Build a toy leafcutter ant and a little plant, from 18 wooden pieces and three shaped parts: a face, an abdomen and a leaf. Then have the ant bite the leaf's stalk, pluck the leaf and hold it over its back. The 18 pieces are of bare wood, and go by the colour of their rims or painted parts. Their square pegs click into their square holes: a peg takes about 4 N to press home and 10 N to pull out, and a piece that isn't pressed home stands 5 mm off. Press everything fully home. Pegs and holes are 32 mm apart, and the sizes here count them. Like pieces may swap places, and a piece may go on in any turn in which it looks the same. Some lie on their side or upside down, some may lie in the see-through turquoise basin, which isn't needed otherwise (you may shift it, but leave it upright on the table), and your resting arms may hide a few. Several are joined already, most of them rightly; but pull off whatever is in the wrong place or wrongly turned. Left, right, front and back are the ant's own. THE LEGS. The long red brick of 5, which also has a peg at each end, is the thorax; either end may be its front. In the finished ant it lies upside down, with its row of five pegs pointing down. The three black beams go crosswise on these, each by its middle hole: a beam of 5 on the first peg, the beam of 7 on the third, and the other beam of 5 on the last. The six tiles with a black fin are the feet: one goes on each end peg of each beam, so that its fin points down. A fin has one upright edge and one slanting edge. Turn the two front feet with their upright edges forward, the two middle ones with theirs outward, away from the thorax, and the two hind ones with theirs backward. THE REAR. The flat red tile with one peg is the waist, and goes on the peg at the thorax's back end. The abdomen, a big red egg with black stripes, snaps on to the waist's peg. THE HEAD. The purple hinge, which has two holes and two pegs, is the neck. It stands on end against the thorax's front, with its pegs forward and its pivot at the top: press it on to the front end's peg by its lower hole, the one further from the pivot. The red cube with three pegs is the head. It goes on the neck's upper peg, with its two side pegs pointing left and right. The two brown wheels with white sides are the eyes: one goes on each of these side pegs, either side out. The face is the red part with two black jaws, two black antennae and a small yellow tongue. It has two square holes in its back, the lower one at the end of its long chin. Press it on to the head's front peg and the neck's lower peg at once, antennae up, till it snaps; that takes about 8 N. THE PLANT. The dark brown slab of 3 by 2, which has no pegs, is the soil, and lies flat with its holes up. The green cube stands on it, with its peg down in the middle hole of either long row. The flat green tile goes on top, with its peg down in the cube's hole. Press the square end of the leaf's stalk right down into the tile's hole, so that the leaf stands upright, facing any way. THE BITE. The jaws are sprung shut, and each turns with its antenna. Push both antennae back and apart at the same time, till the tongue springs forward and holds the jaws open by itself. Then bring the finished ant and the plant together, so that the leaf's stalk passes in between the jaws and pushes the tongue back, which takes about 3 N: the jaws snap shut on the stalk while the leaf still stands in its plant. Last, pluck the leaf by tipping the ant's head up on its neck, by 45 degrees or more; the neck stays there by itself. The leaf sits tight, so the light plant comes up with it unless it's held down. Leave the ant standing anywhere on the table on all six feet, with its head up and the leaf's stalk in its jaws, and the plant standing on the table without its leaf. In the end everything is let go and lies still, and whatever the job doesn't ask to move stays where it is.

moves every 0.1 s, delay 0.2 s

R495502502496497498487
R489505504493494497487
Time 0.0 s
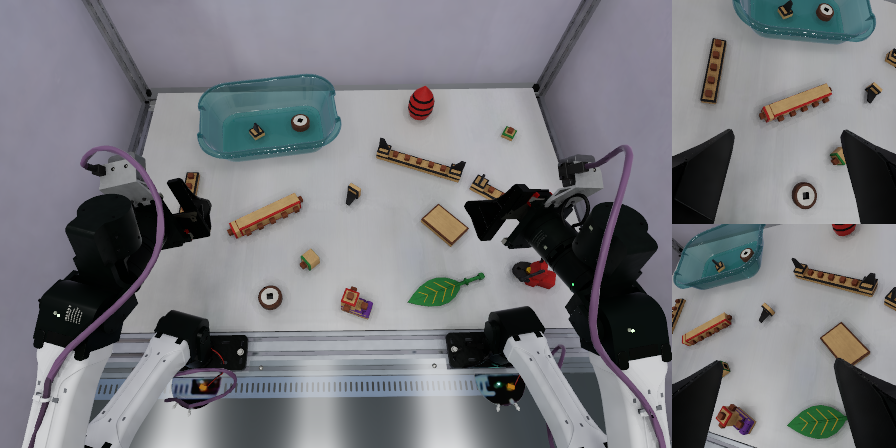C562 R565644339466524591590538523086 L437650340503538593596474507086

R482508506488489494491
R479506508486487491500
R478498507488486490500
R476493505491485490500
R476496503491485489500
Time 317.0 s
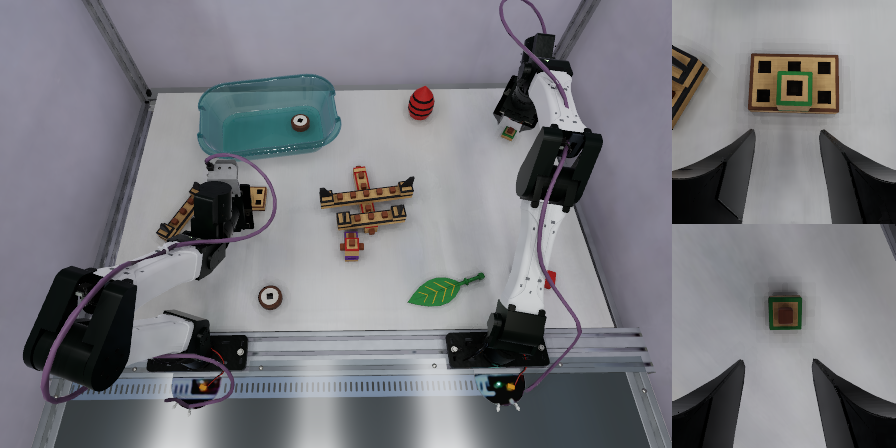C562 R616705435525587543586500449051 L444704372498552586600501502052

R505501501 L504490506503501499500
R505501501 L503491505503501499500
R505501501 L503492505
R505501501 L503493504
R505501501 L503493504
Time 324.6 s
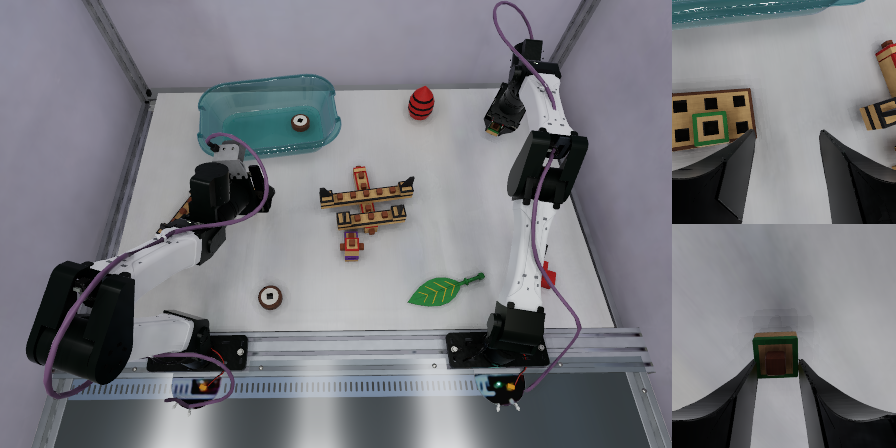C562 R606710437511591541586512451030 L462693378533545583592467481052

R444462497506498516490 L529467503498512482500
R442469494504498517490 L527469501498513482500
R443473492502498518490 L525469500498513483500
R446473491502499518490 L523470500498513483500
R446468490502499518490 L524470499498513483500
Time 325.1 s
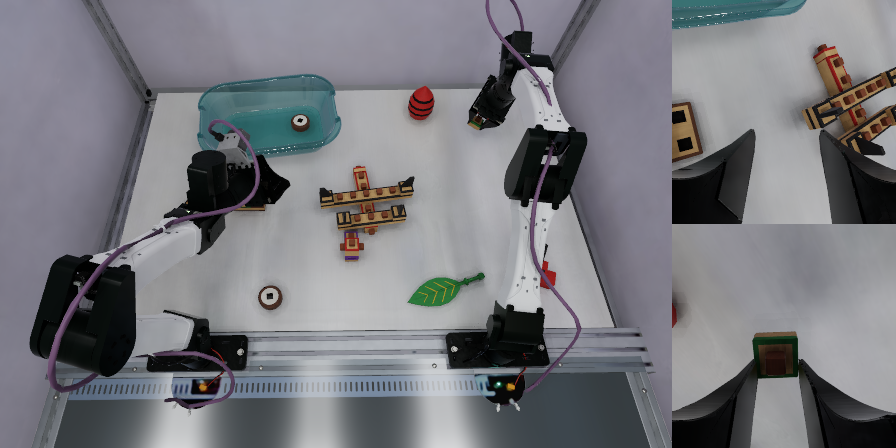C562 R590704435496591542585526453030 L472687378553539575581448471052

R446464487502499518490 L523470499499513483500
R446462487502499518490 L522469499500513484500
R446461484501499518490 L521469498500514484500
R446461482500499518490 L520468498500514484500
R447463481499499518490 L518469498500514484500
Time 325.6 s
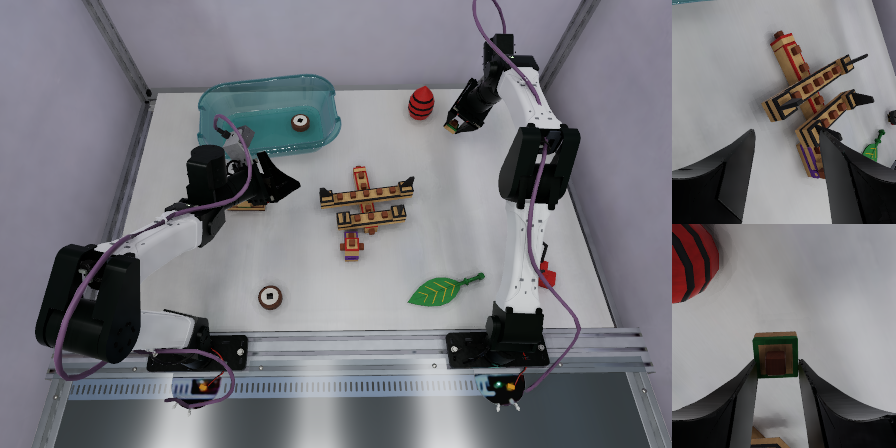C562 R573701431479590539580539454030 L479684375568535564566434466052

R447464478498498519490 L517470496500515485500
R447465476497498519490 L516470495500515485500
R449466474497498519490 L515469494500515486500
R449465472496498519490 L513471493500516486500
R449465471496498519490 L511472491499516486500
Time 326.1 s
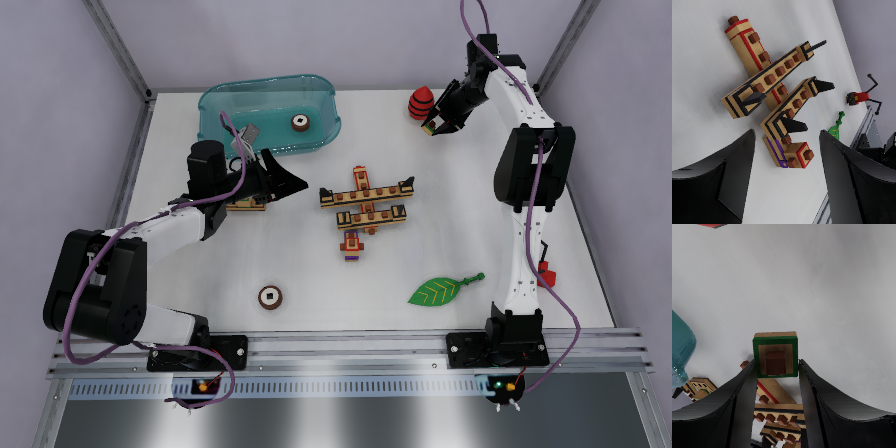C562 R555697423462587532573550453030 L485681371583526550548421462052

R450464474496498519490 L509474491499516487500
R451465472496498519490 L517479491499514489500
R451466470495498520490 L525483493500513490500
R453467468494498519490 L531487495500511492500
R454466466493498519490 L525486497501509494500
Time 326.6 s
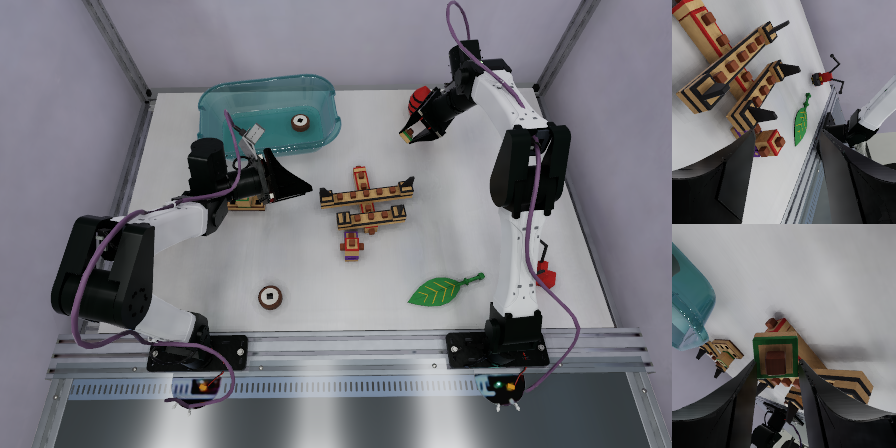C562 R542694415448582523566556450030 L488680368591519537534414462052

R454465466493497520490 L515482501503505495500
R457466464493497519490 L506479505505503496500
R458466462492497519490 L503480506506502496500
R459465460491497519490 L503482506505502497500
R462465462491497519490 L503483505505502497500
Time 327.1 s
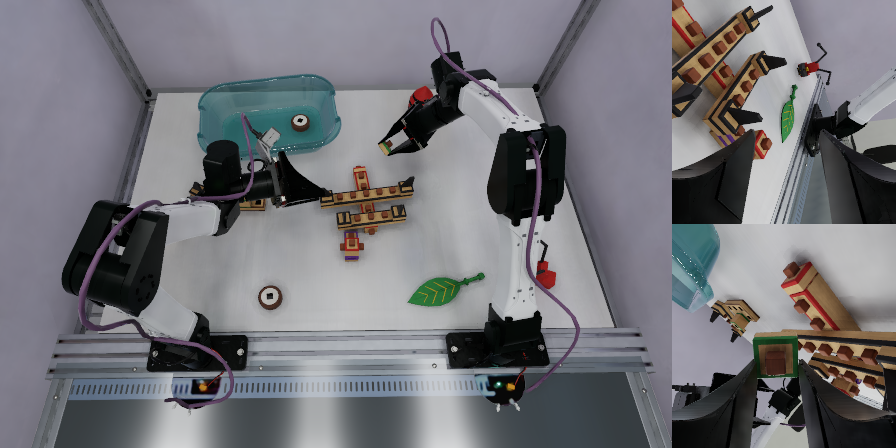C562 R528691403435575512558559444030 L494680366594517531528412462052

R464465459489497519490 L502485505504502498500
R465465458488496519490 L502485505504501498500
R469467459489496518490 L502485505504501498500
R470467456487496517490 L502485505504501498500
R473469457487496517490 L502485505504501498500
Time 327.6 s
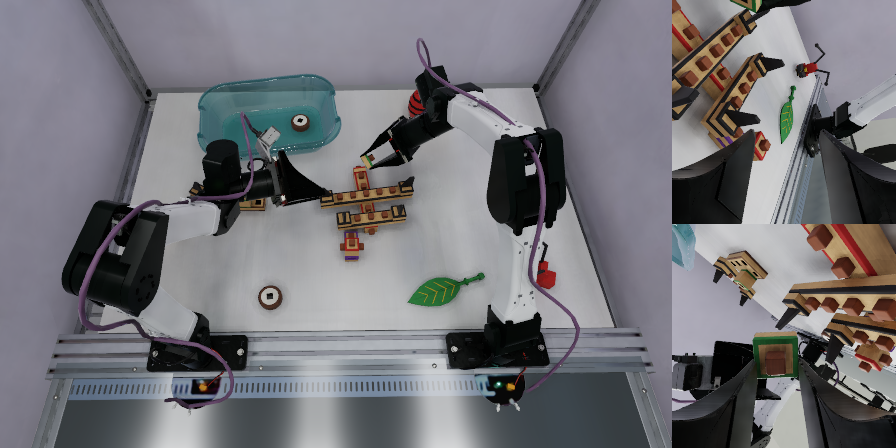C562 R517687390424565499551559437030 L494680366594516531528412461052

R476470459487496516490 L502485505504501498500
R481472468490497514490 L502485505504501498500
R485474472491497512490 L502487504504501498500
R488475474492497511490 L502490502503501498500
R489476474492497510490 L501494500
